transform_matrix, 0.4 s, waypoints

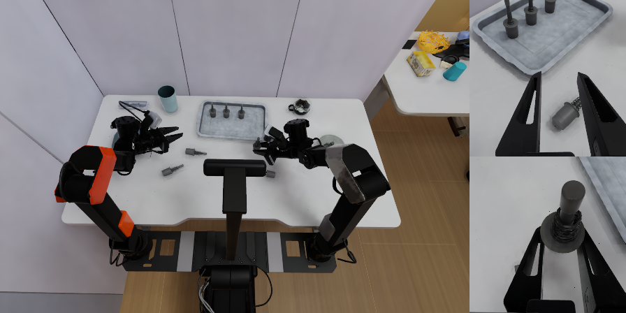R 316 -99 92, 36 76 -54, 90 -43 -1, 25. L 353 185 137, 56 -76 -32, -79 -61 7, 29. Camera -163 -8 873, 49 -1 -87, 1 -100 2
right matrix: 0.234 0.905 0.355 0.316 0.487 -0.426 0.763 -0.099 0.841 -0.006 -0.541 0.092; gripper: 0.025
left matrix: 0.251 -0.786 0.564 0.353 -0.215 -0.614 -0.760 0.185 0.944 0.069 -0.323 0.137; gripper: 0.029

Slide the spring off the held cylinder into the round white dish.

right matrix: 0.217 0.906 0.364 0.334 0.478 -0.424 0.770 -0.058 0.851 0.007 -0.525 0.110; gripper: 0.014
left matrix: 0.145 -0.846 0.514 0.341 -0.143 -0.532 -0.835 0.136 0.979 0.048 -0.198 0.156; gripper: 0.031
